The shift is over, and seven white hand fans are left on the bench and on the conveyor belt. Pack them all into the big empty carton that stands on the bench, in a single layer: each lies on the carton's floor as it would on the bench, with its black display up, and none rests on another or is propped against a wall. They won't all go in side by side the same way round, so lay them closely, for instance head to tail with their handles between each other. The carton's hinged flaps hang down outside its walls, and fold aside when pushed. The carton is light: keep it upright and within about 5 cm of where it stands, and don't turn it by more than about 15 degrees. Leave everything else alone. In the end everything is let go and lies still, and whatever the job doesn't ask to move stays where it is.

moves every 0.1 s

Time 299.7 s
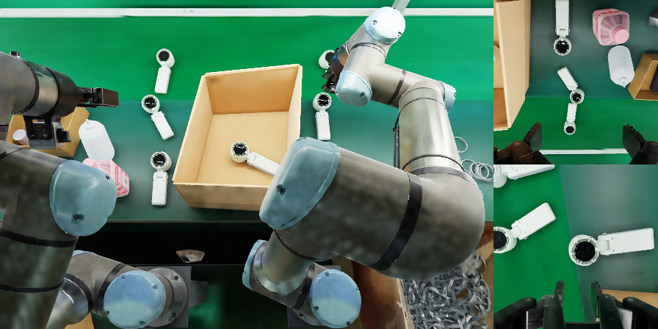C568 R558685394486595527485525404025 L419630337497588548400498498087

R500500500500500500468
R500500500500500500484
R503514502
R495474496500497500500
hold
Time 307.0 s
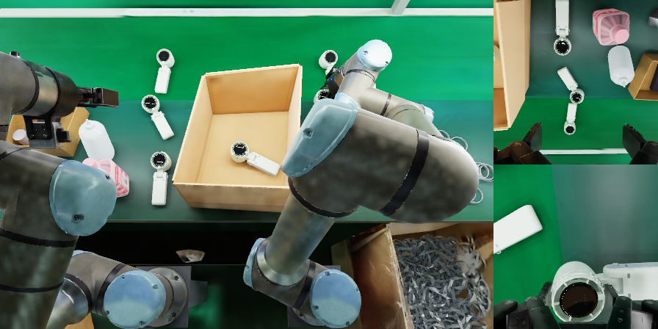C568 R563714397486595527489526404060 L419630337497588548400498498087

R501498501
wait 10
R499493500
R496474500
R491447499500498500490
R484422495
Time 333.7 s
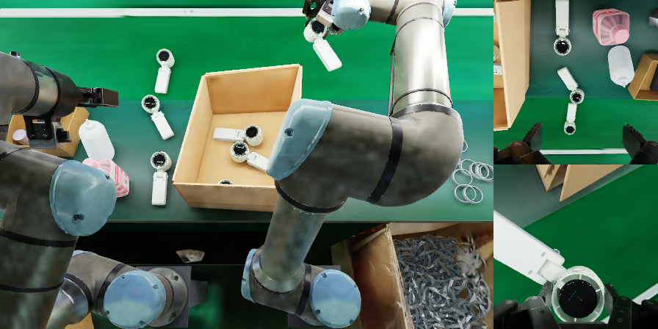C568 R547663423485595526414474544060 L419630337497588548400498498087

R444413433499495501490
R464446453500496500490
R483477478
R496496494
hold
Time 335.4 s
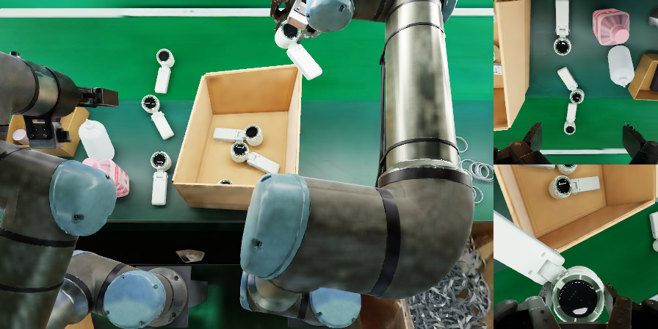C568 R521647396482596522409475532060 L419630337497588548400498498087

R400521399500478501490
R403528384500476501490
R415534379500476501490
R433536387501479500490
R453532407500483500490
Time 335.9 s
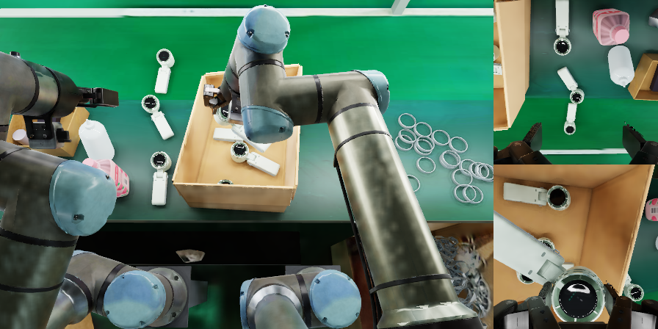C568 R484661345474596514403474499060 L419630337497588548400498498087

R473522440500489500490
R489509472500495500490
R498501494
hold
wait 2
R502514504500498500490
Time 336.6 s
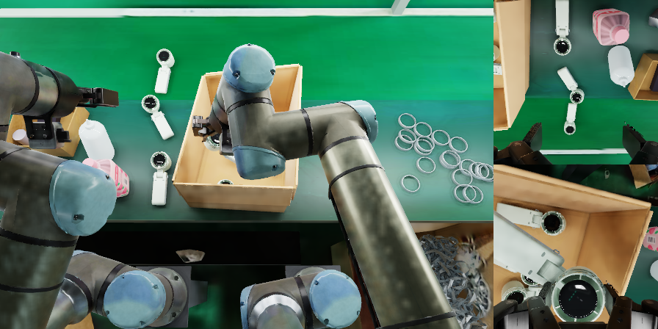C568 R480665334474596513404474492060 L419630337497588548400498498087

R506551510498492499490
R511596511496484499490
R516622503495480499490
R517616491496480500490
R513582487497486500490
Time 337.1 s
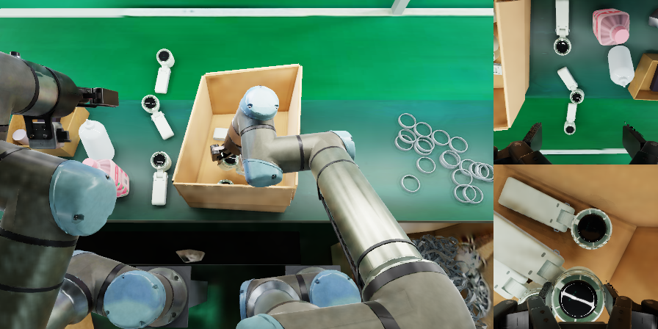C568 R485707335473596501408475470060 L419630337497588548400498498087

R506538491499493500490
R501509497
R500500500
hold
hold
R500504500
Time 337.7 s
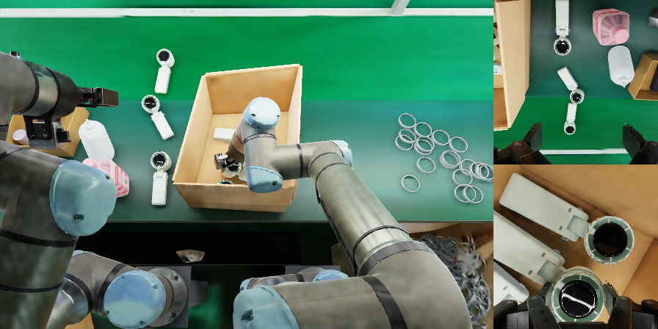C568 R486713333473596500409475467060 L419630337497588548400498498087

R500508500
R500510499
R500507499
R500505499
R500505500
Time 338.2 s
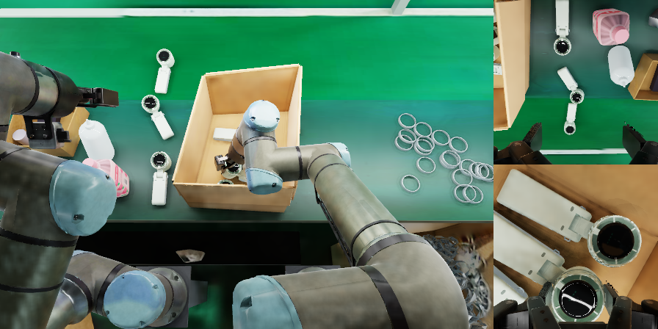C568 R486716333473596500409475467060 L419630337497588548400498498087

R500504500499500500514
R500502500499500500510
R502495499500501500510
R503489500500501500505
R505484500
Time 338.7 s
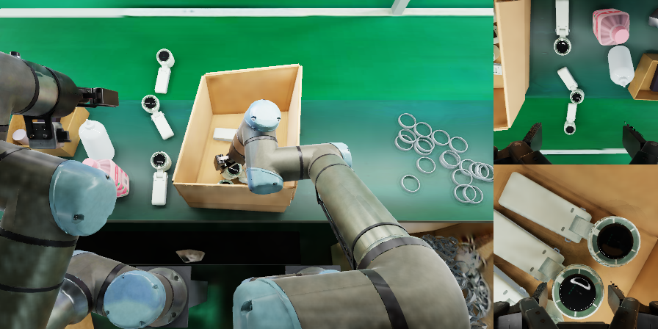C568 R487714333473596500409474467070 L419630337497588548400498498087

R504484500
R503489500
R501495500
hold
hold
R505490508500503500500
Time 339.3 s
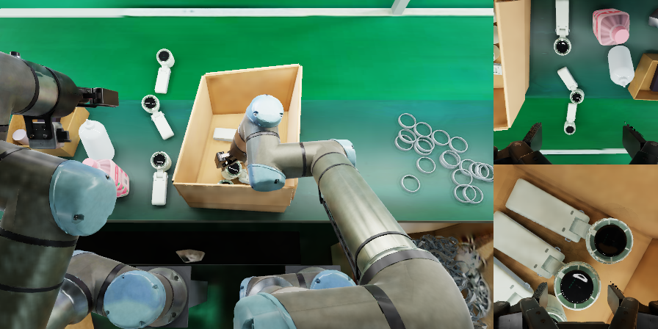C568 R488711333473596499409474468069 L419630337497588548400498498087

R518462526500513500500
R536425545501527500500
R551395550501537499500
R557384539501539500500
R551393523501534500500
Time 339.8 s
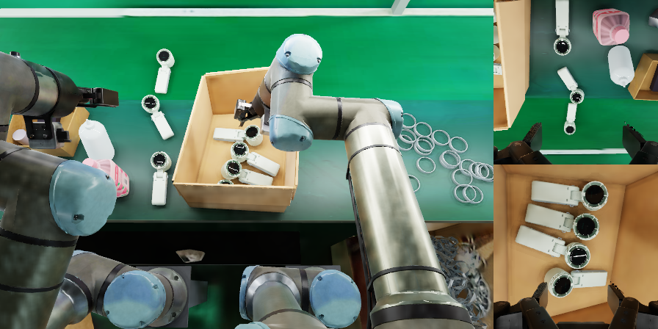C568 R506673351476596512404475510069 L419630337497588548400498498087

R536424509502524500500
R516465502501511500500
R504492500500503500500
hold
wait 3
R514497504499501498500
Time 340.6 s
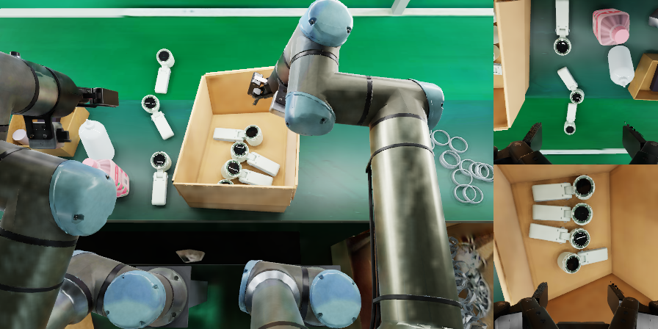C568 R512659352478596516406475525069 L419630337497588548400498498087

R551491513498501494500
R599482520495502489500
R636476516491502486500
R647473502488502486500
R631475489488501489500
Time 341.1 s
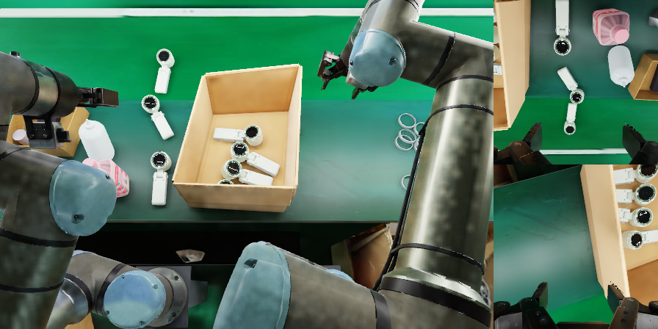C568 R561650358496600506404495529069 L419630337497588548400498498087

R590483485491500494500
R542492491496500498500
R511498497
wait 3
L500502503499500501500
L501508513497501504500
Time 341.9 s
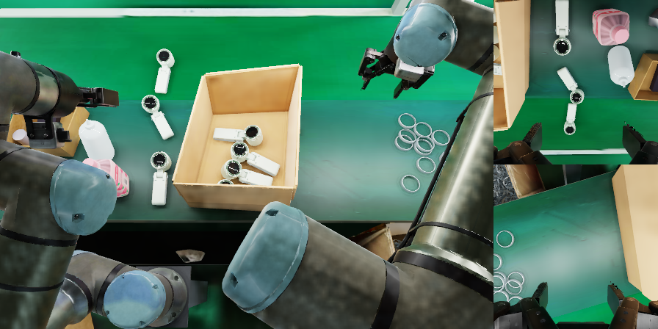C568 R577647356500600500404500529069 L419631338496588547400497498087

L502516528494503507500
L503527542491505511500
L503537553488507514500
L503549561485508517500
L504560566483510518500
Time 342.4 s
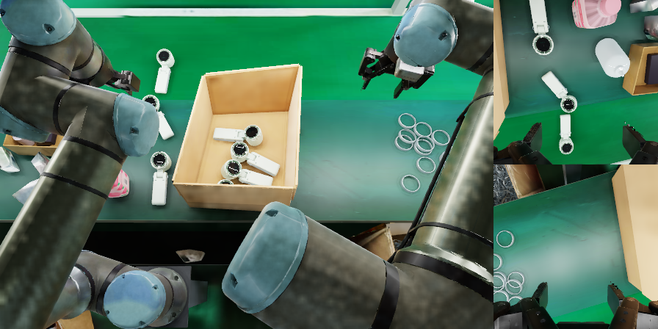C568 R577647356500600500404500529069 L420646359482593532403478510087

L504571566482511519500
L503580563481512519500
L502586558480512519500
L501589551480512517500
L500588543481512516500
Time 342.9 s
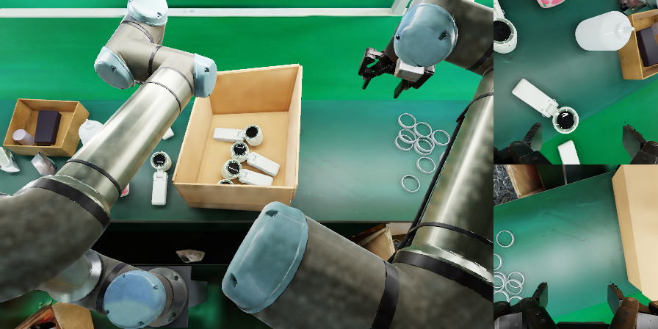C568 R577647356500600500404500529069 L420683385460591508416460537087

L498582534483511513500
L498571525485510511500
L497555517489507508500
L498535510493505505500
L499515504497502502500
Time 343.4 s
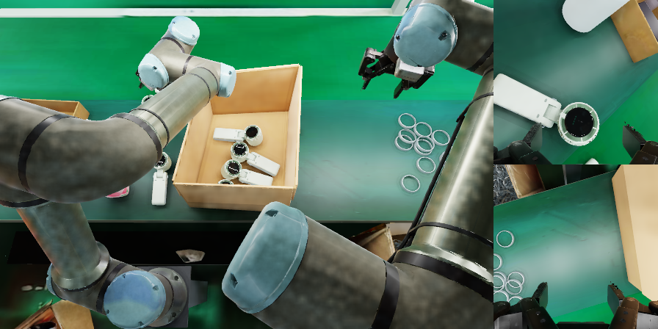C568 R577647356500600500404500529069 L418709394448585497427458554087

L501503501
hold
hold
hold
hold
L497506500500500500488
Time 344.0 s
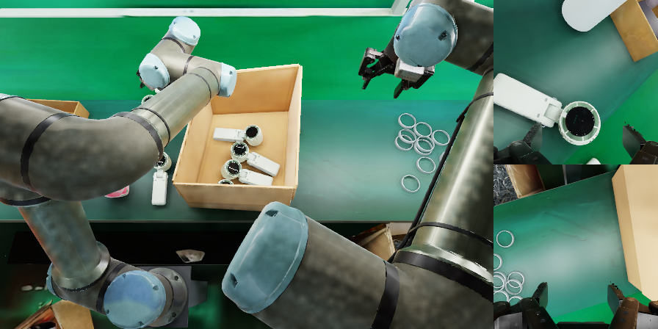C568 R577647356500600500404500529069 L419710394448585496427458555087

L495512500500501500488
L494514500500501500489
L493513500
L493511499
L492511499
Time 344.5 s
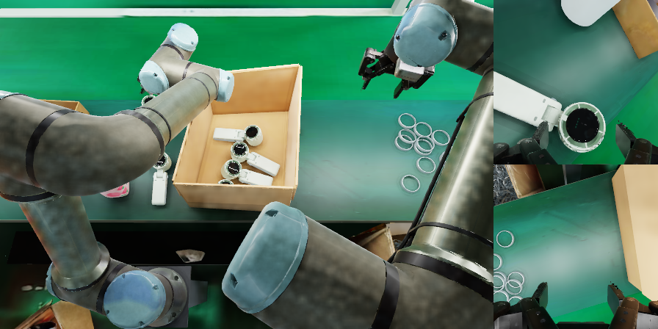C568 R577647356500600500404500529069 L416715394448585497428458555075

L493510499
L493509500
L495507499
L495506499
L496505499
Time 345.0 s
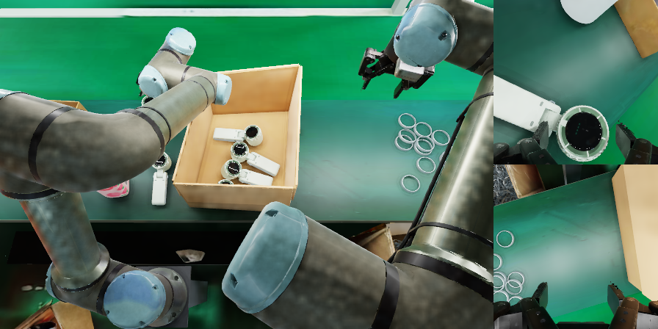C568 R577647356500600500404500529069 L414718394448585497428458555075

L497504499500500501460
L498501500500500501460
L499500500500500500460
L499500500500500500460
L499494500500500500460
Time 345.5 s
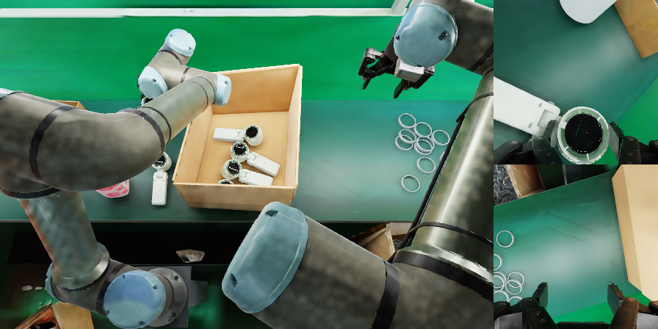C568 R577647356500600500404500529069 L414719394448585497428458555059

L499488500500500500460
L499482500
L500482500
L500488500
L500494500
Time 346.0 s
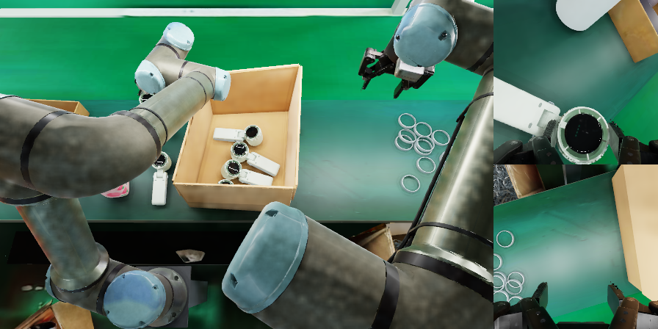C568 R577647356500600500404500529069 L414713394448585497428458555059

hold
hold
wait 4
L500499500500499500490
L501496500501495499490
L503490499501489497490
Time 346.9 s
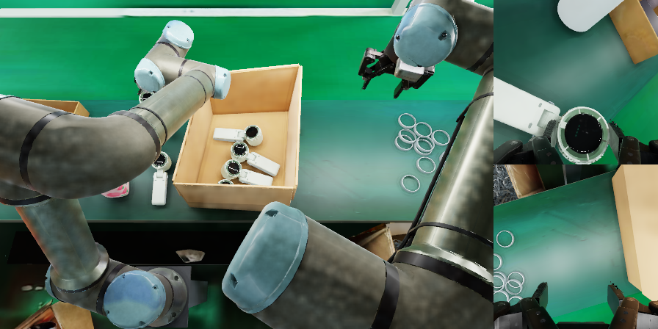C568 R577647356500600500404500529069 L414712394448586495426458552059

L505483498502484496490
L506476496502479495490
L507470494502474495490
L508464491502470494490
L509459488501467495490
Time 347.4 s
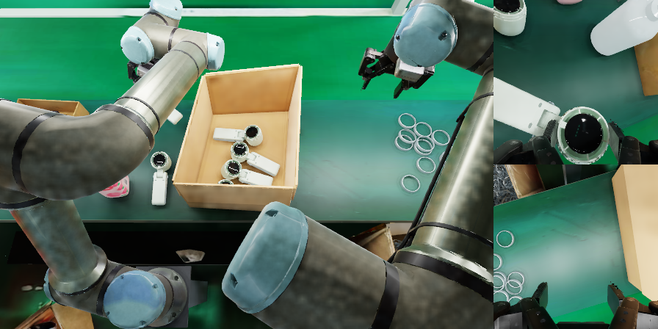C568 R577647356500600500404500529069 L417699391460590480409464520059

L509454485500465496490
L509448482499464497490
L510445479499463498490
L510443476498463500490
L510443475497464501490
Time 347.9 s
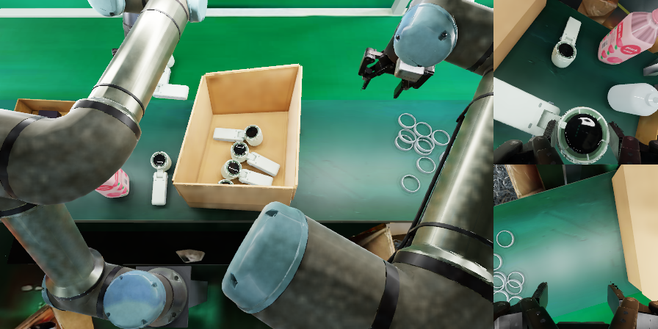C568 R577647356500600500404500529069 L422675382480590461412466468059

L509445475495466502490
L508448476495469502490
L507454478495473502490
L506463481496478502490
L505471485497483502490
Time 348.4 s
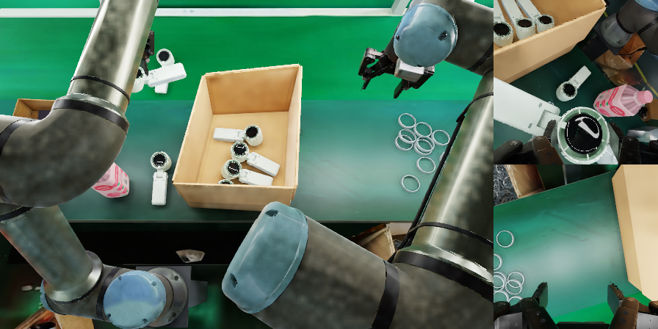C568 R577647356500600500404500529069 L426654372497586450434460436059

L503481491498490501490
L501492496499495500490
L500498499
hold
hold
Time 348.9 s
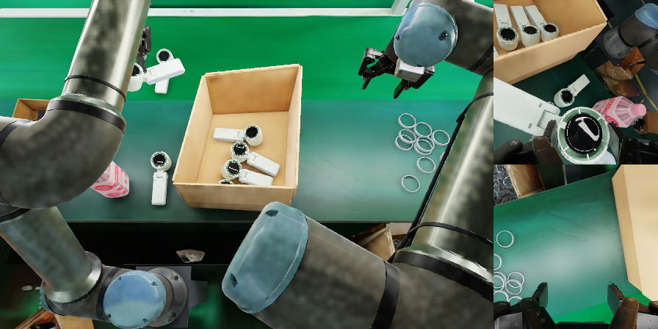C568 R577647356500600500404500529069 L427651370500586448439459432059

hold
L506501499
L525504495501497501490
L552508487502494501490
L577512477503491501490
L591515465503489500490
L599517454502488500490
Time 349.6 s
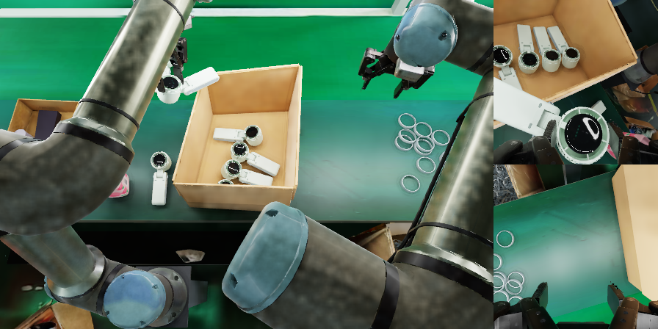C568 R577647356500600500404500529069 L455656362505587452448461424059

L598518443501487500490
L591517436499488499490
L578517433498489499490
L562515437497491499490
L545512448497493500490
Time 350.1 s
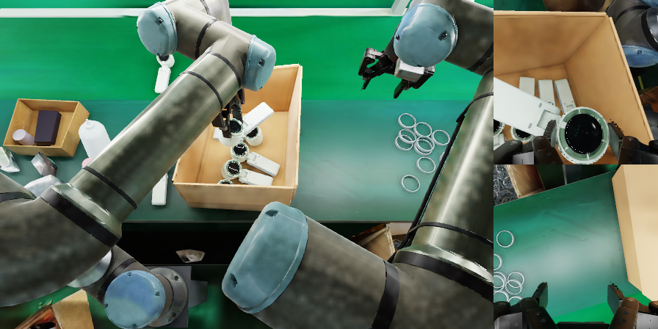C568 R577647356500600500404500529069 L492663335514586452461460417059

L527507466498496500490
L512503485
L503500497
hold
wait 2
L503504502500498500490
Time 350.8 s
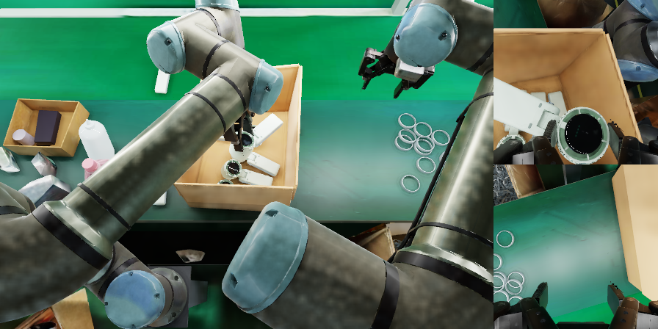C568 R577647356500600500404500529069 L497664329515586451464459416059

L509513509500495500490
L519527519501490500490
L526540527501486501490
L532550532501482501490
L534557534500479501490
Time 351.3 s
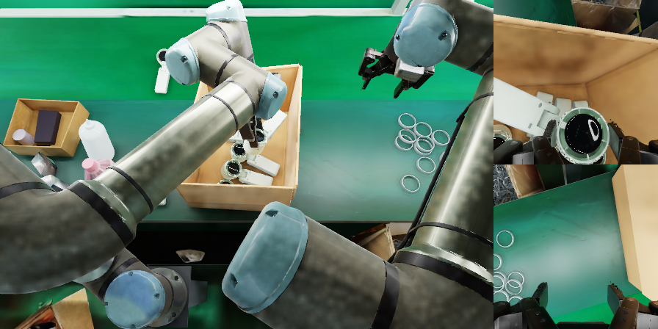C568 R577647356500600500404500529069 L507679339524587456481460410059

L534560534500477500490
L532560531499477500490
L528558527499478500490
L524553522498480499490
L518545517498483499490
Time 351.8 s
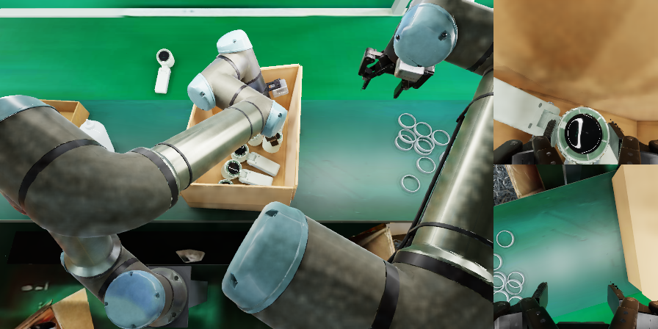C568 R577647356500600500404500529069 L520704353538586466511459409059

L513534512498487499490
L507522506498492500490
L503510502499497500490
L501504500
hold
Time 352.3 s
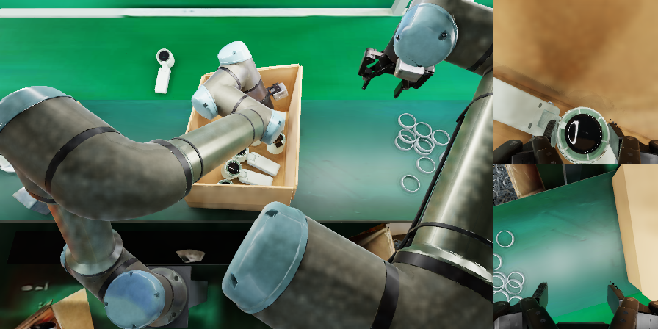C568 R577647356500600500404500529069 L523711355542585468519458412059

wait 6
L500504500
L500507500
L499510500
L499507500
L499506500
L499505500
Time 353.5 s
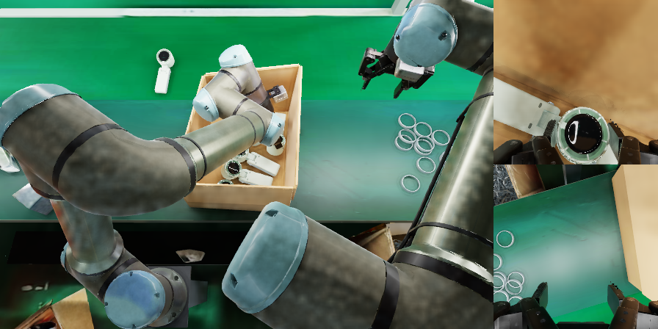C568 R577647356500600500404500529069 L523714355542585468519458411059

L499503500500499500514
L499501499500499500510
L496495501500499500510
L494489504500500500505
L492485506
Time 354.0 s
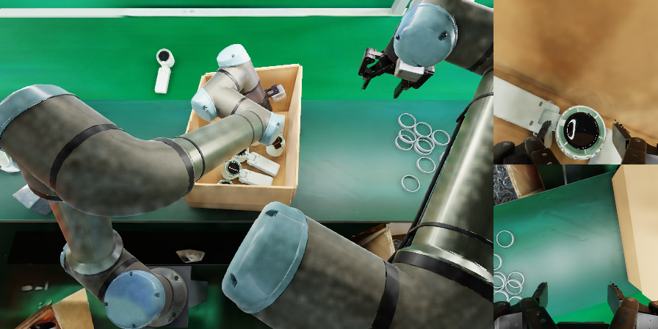C568 R577647356500600500404500529069 L522713356542585468520458412069

L493485506
L495491503
L498495502
L499499500
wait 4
L494491503501501500500
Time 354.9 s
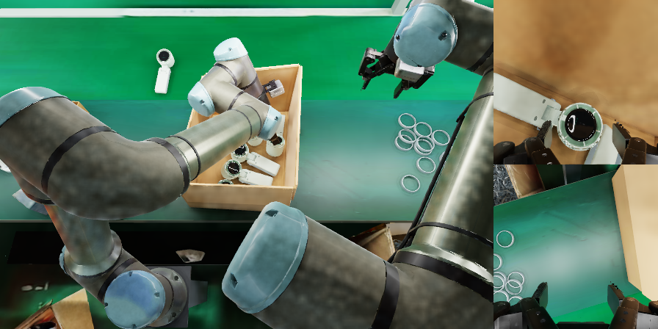C568 R577647356500600500404500529069 L520710357542585468519458412069

L479468509505502500500
L456436516511503500500
L433407515516505500500
L414391507518506502500
L402385493519507504500
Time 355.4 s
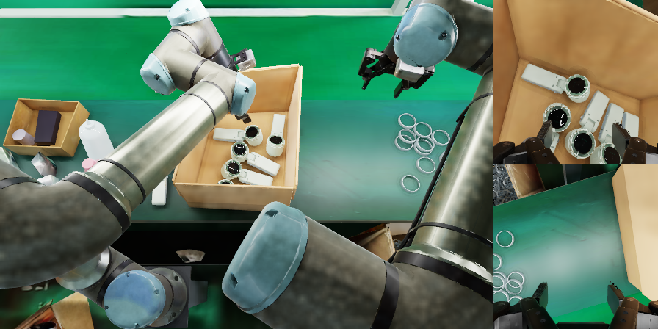C568 R577647356500600500404500529069 L494676360538591483514476404069

L398390478519507505500
L406405466516507505500
L424427464512505505500
L452455473508503504500
L478480487504501502500
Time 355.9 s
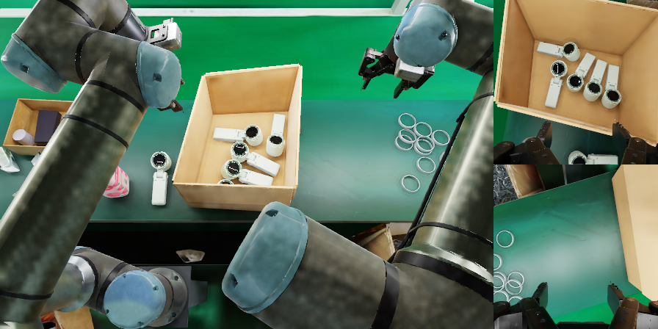C568 R577647356500600500404500529069 L460641347530595499507497400069

L495495496
hold
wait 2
L497511503500501501500
L489539509500503504500
L475577515500506509500
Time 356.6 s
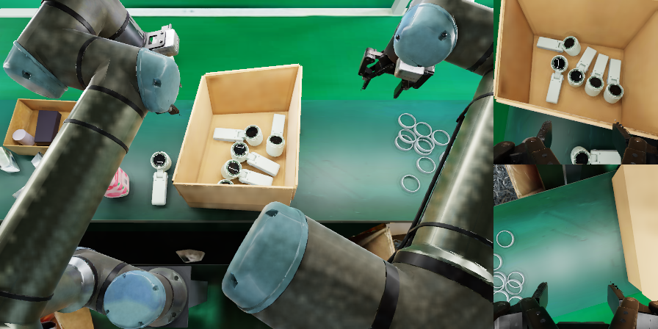C568 R577647356500600500404500529069 L457649348527596499504498400069

L461609513499508513500
L450625503498510516500
L444627490497510516500
L444614478497510515500
L452590474497509512500
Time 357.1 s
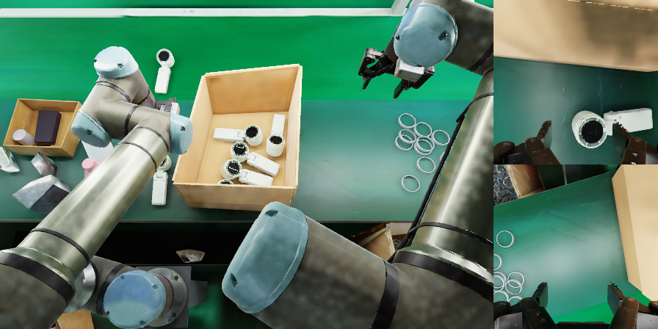C568 R577647356500600500404500529069 L435701345504600493491494401069

L468556479498507508500
L485525490498503504500
L496506497
hold
hold
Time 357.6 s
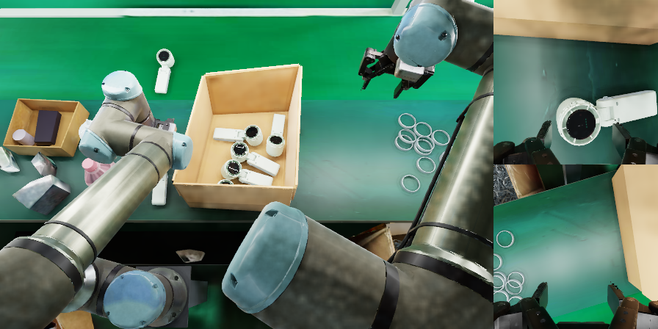C568 R577647356500600500404500529069 L429711341499600491487491401069

hold
L500506500500500500507
L500512500500500500507
L500515500500500500506
L500514499
L500513499
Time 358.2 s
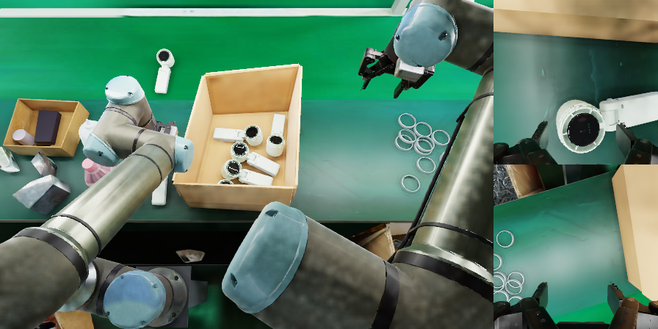C568 R577647356500600500404500529069 L429716341499600491487491401076

L500513498
L500512499
L500511499
L500508499
L500506499
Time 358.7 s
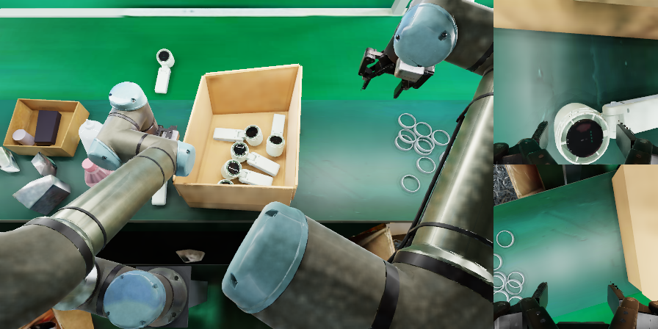C568 R577647356500600500404500529069 L429721341499600491487491401076

L500505499
L500504500500500500460
L500502500500500500460
L500500500500500500460
L500500499500500500460
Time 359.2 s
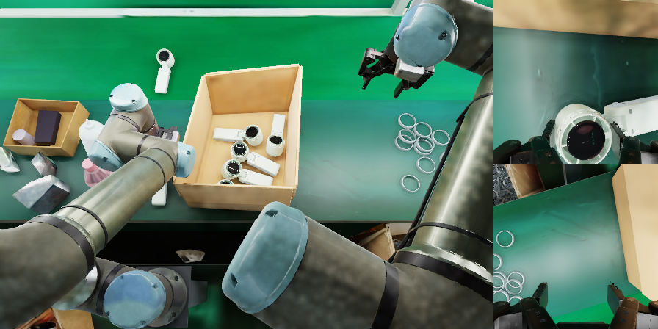C568 R577647356500600500404500529069 L429722341499600491487491401061

L500494499500500500460
L500488500500500500460
L500483500
L500484501
L500490501
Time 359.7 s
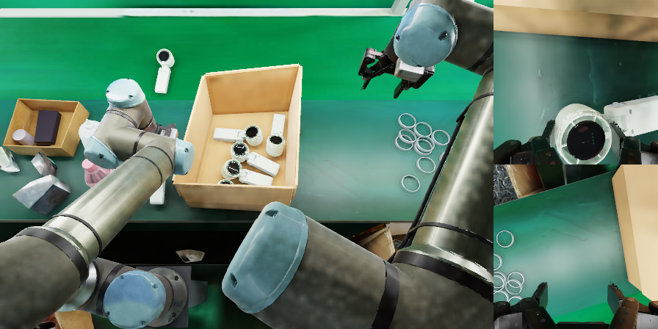C568 R577647356500600500404500529069 L429717340499600491487491401061

L500495501
hold
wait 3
L503493505501501500490
L509474516502503500490
L517446528503505499490
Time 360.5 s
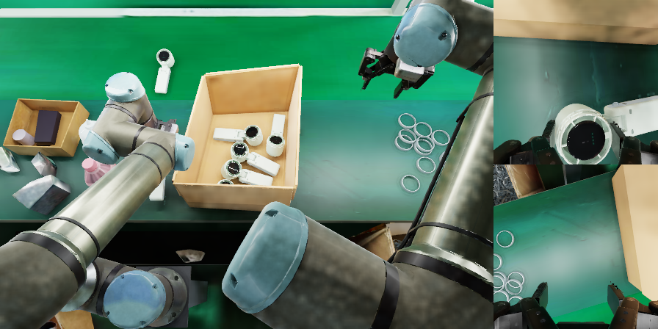C568 R577647356500600500404500529069 L431710344498600492485492401061

L522419535503507499490
L524401532504508499490
L523393524504508500490
L519397513504507500490
L514415504503506499490
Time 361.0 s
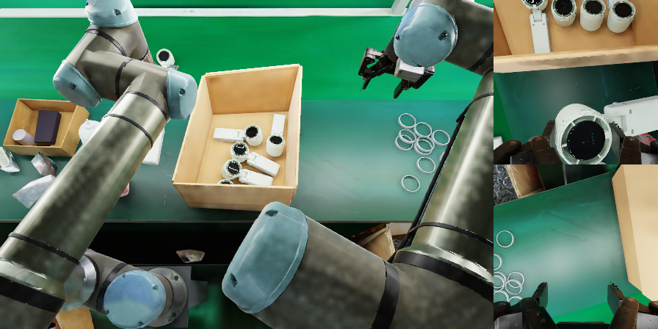C568 R577647356500600500404500529069 L440667355499600498474498403061

L508444500502505499490
L504475499
L501493500
L500500500
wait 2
L519500507
